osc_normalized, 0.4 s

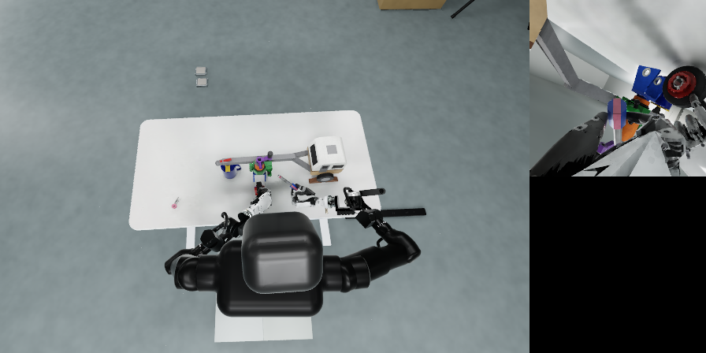R 352 -117 133, 79 53 -30, -61 65 -46, 19, tips -17 121 198, -18 160 214, -29 117 165, -49 121 160, -70 124 156. L 331 28 60, 58 8 -81, 19 -98 4, 23, tips 19 108 206, 21 162 209, 30 114 158, 51 119 153, 72 125 149. Camera 2 26 1207, 35 -1 -94, 0 -100 1

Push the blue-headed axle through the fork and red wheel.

[0.074, 0.038, -0.128, -0.331, -0.151, 0.226, 1.00, 0.000, 0.000, 0.000, 0.000, 0.000, 0.000, 0.000, 0.000, 0.000, 0.000, 0.000, 0.000, 0.000, 0.000, 0.000, 0.000, 0.000, 0.000, 0.000, 0.000, 0.000, 1.00, 0.000, 0.000, 0.000, 0.000, 0.000, 0.000, 0.000, 0.000, 0.000, 0.000, 0.000, 0.000, 0.000, 0.000, 0.000]
